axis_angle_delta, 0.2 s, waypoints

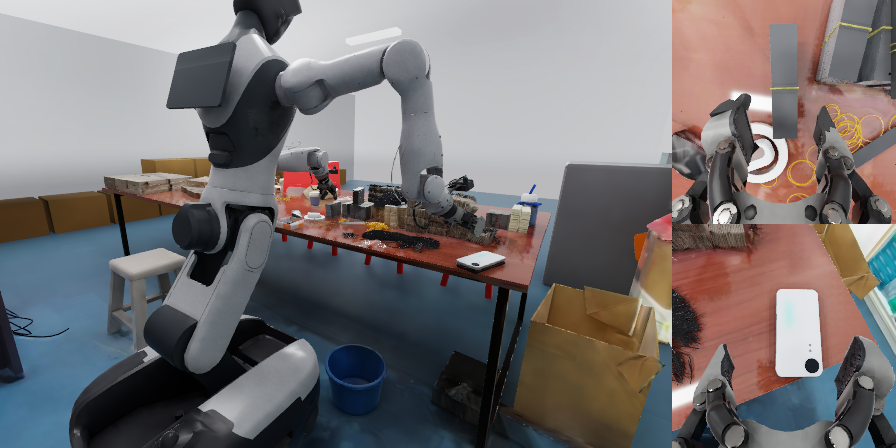R 280 -658 128, 75 -36 -55, -38 -92 8, 103. L 568 92 109, 56 8 -82, 13 -99 -1, 56. Camera -735 -868 381, 79 56 -25, 58 -81 1

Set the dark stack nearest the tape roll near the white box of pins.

right position: 0.0 0.0 0.0; gripper: 10.4
left position: 0.0 0.0 0.0; gripper: 5.6
